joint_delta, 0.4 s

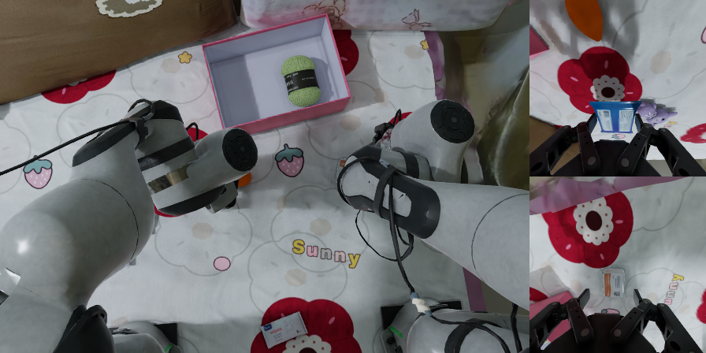R joints -8 -11 24 -166 31 158 89, 350 -216 86, 5 13 -99, -98 20 -2, 89. L joints 10 1 -37 -153 44 134 37, 359 219 70, 9 49 -87, -98 19 1, 79. Camera 113 26 1111, 22 -2 -97, -7 -100 0

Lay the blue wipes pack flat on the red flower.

R500500500500500499500501 L499518497526533500489480
